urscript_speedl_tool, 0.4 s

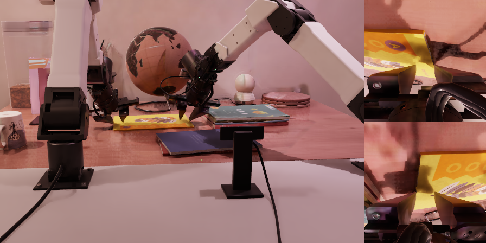R 10 281 1211, -32 78 53, -94 -19 -29, 31. L -197 282 1178, 15 68 72, -98 18 3, 30. Camera 296, 0 24 97, 100 0 0

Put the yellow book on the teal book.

speedl(in_tool([-0.030, 0.005, -0.045, -0.01, 0.00, 0.00]), a=5) # right
rq_move(168) # right
speedl(in_tool([-0.049, -0.023, -0.047, 0.07, -0.01, 0.01]), a=5) # left
rq_move(171) # left
